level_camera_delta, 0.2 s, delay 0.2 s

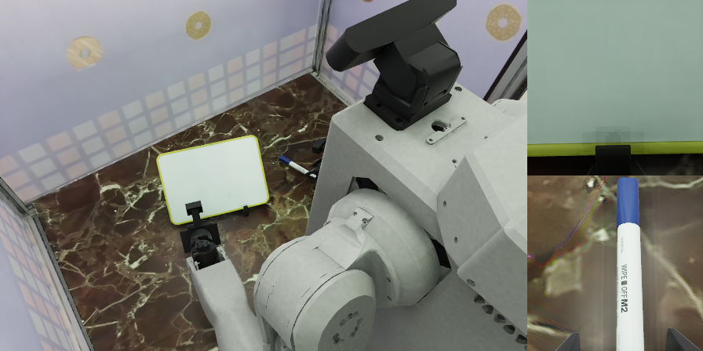R 180 989 752, -60 66 44, 59 1 80, 41. L -169 1015 561, -23 61 76, 96 0 29, 13. Camera 1030, 2 80 59, 100 -2 0

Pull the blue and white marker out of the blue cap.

R498511504500500500501 L500500500500500500487
